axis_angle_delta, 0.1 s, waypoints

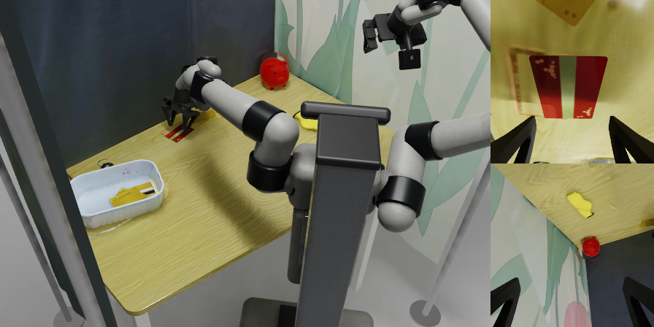R 309 -92 440, 47 17 -87, -34 94 1, 89. L 441 483 33, -30 14 -94, -45 -89 1, 63. Base. Camera -797 81 1031, 73 11 -67, 15 -99 0

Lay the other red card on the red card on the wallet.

right position: -0.1 0.0 0.0; rotation: 0.78 0.60 -0.17 0.3
left position: 0.1 0.1 0.0; rotation: 0.08 0.07 -0.99 0.6; gripper: 6.3
base: 0.0 0.0 0.0
